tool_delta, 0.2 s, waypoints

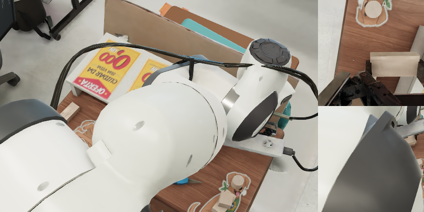R 194 847 409, 3 100 1, -96 2 27, 60. Camera 962, 0 86 51, 100 0 0

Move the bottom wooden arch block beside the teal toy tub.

R485469522498501498460
